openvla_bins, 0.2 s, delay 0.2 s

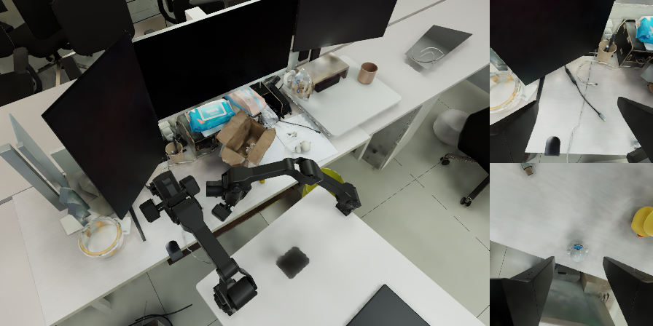R -57 176 1312, -11 48 87, 60 -67 45, 52. L -262 103 1064, -45 -12 89, 80 -50 33, 85. Camera 1230, 0 -57 -82

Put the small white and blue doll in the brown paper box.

128 129 131 128 128 128 154 128 128 128 128 128 128 253
